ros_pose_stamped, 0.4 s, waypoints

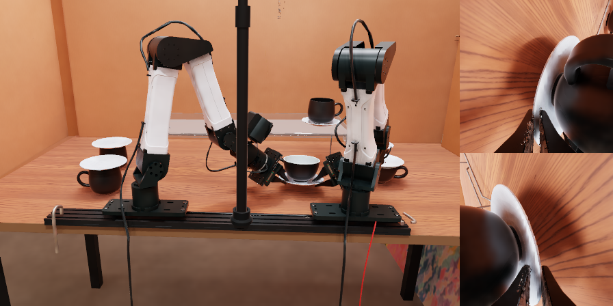R 177 -197 44, 49 63 -60, -43 -43 -79, 8. L 187 -100 46, 38 -69 -62, 31 -53 78, 7. Camera -806 8 443, 95 5 -31, 5 -100 0
right_pose: {position: {x: 0.1769, y: -0.1967, z: 0.0444}, orientation: {x: -0.836, y: 0.322, z: -0.126, w: 0.426}}
right_gripper: {position: 0.0080}
left_pose: {position: {x: 0.1865, y: -0.0997, z: 0.0461}, orientation: {x: 0.869, y: 0.232, z: 0.105, w: 0.423}}
left_gripper: {position: 0.0074}

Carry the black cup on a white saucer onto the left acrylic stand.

right_pose: {position: {x: 0.1883, y: -0.1691, z: 0.1214}, orientation: {x: -0.843, y: 0.259, z: -0.159, w: 0.444}}
right_gripper: {position: 0.0000}
left_pose: {position: {x: 0.1894, y: -0.0710, z: 0.1266}, orientation: {x: 0.850, y: 0.253, z: 0.160, w: 0.433}}
left_gripper: {position: 0.0000}
